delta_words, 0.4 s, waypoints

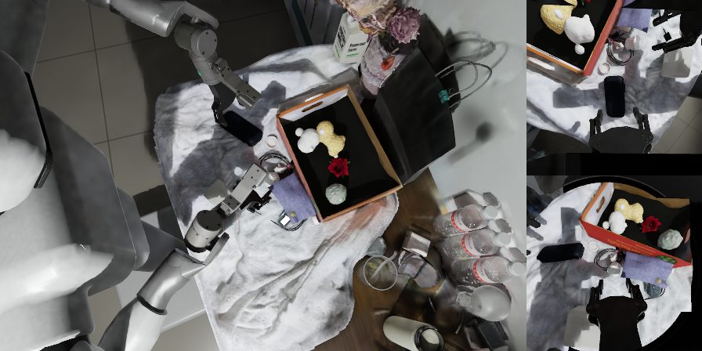R -13 897 245, 46 68 57, 77 2 -64, 54. L -86 856 448, 24 95 -20, -60 -2 -80, 72. Camera 969, 0 96 30, 100 0 0

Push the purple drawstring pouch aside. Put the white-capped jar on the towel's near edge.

R left 4 down 2 near 1 tipaway 0 close 1 L away 4 ccw 1 open 1
